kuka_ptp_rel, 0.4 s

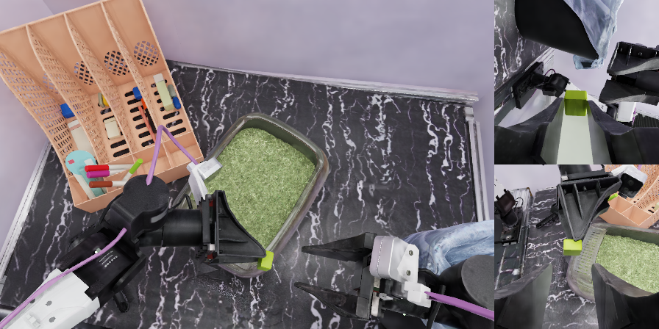R joints 14 68 52 1 -69 -9, 251 -81 296, 11 99 -11, 99 -12 -8, 47. L joints -28 84 57 1 48 -76, 267 -4 254, 18 -94 -29, 17 -26 95, 25. Camera 229 2 775, 33 5 -94, 15 -99 0

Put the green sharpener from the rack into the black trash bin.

R: GRIP(46.6)
L: PTP_REL {A1 -0.03, A2 0.11, A3 0.13, A4 0.16, A5 0.21, A6 0.18}
L: GRIP(0.0)
